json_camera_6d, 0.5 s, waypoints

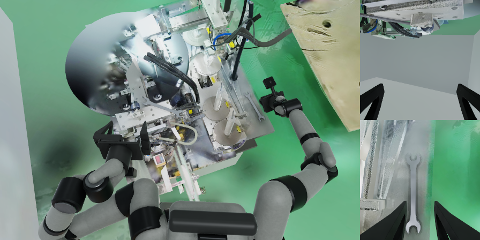R 387 -91 1321, -21 -16 96, 92 -36 14, 33. L -138 15 766, 8 -71 70, -100 -1 10, 89. Camera 1284, -1 -39 -92
{"right": {"position": [0.387, -0.091, 1.321], "rotation": [-0.320, -0.921, -0.221, 0.923, -0.356, 0.144], "gripper": 0.033}, "left": {"position": [-0.138, 0.015, 0.766], "rotation": [0.065, 0.705, 0.707, -0.995, -0.008, 0.099], "gripper": 0.089}}

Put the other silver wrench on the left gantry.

{"right": {"position": [0.369, -0.063, 1.403], "rotation": [-0.322, -0.922, -0.218, 0.920, -0.358, 0.158], "gripper": 0.033}, "left": {"position": [-0.138, 0.015, 0.766], "rotation": [0.065, 0.705, 0.707, -0.995, -0.008, 0.099], "gripper": 0.089}}
